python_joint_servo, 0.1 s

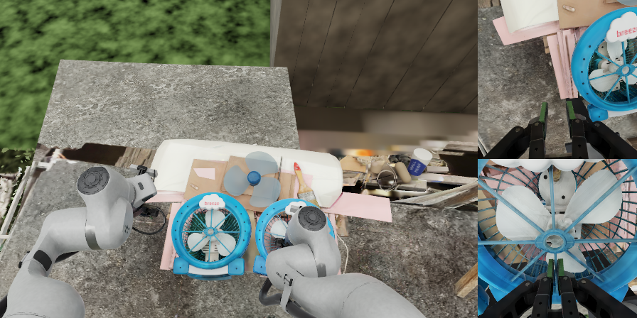R joints -2 -15 30 -163 15 149 26, 322 -130 151, -1 0 -100, -17 -99 0, 4. L joints -3 -32 15 -156 7 133 18, 384 347 287, 13 -3 -99, -18 -98 1, 26. Camera 76 32 1209, 49 3 -87, 6 -100 0
right.servo_j([-0.032, -0.261, 0.525, -2.844, 0.259, 2.593, 0.457])
right.gripper.move(0.004)
left.servo_j([-0.061, -0.554, 0.266, -2.728, 0.120, 2.315, 0.313])
left.gripper.move(0.026)

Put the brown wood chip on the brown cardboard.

right.servo_j([-0.009, -0.363, 0.502, -2.841, 0.292, 2.504, 0.436])
right.gripper.move(0.000)
left.servo_j([-0.071, -0.571, 0.243, -2.751, 0.115, 2.329, 0.290])
